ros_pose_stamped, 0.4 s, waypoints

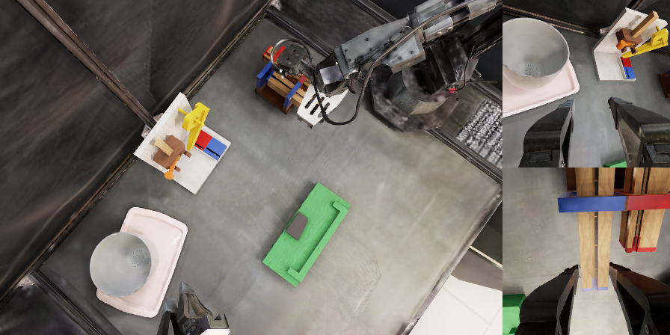R 144 -259 82, 2 0 -100, 3 -100 0, 28. L 121 203 199, 76 -33 -56, -6 -90 44, 36. Camera 97 35 766, 12 -14 -98, -77 -64 0
right_pose: {position: {x: 0.1442, y: -0.2589, z: 0.0819}, orientation: {x: -1.000, y: -0.015, z: -0.008, w: 0.002}}
right_gripper: {position: 0.0279}
left_pose: {position: {x: 0.1207, y: 0.2032, z: 0.1992}, orientation: {x: 0.881, y: 0.070, z: 0.415, w: 0.217}}
left_gripper: {position: 0.0362}

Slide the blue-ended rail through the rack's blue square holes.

right_pose: {position: {x: 0.1588, y: -0.2587, z: 0.0826}, orientation: {x: -1.000, y: -0.016, z: -0.010, w: 0.003}}
right_gripper: {position: 0.0000}
left_pose: {position: {x: 0.1206, y: 0.2031, z: 0.1994}, orientation: {x: 0.880, y: 0.070, z: 0.415, w: 0.218}}
left_gripper: {position: 0.0372}
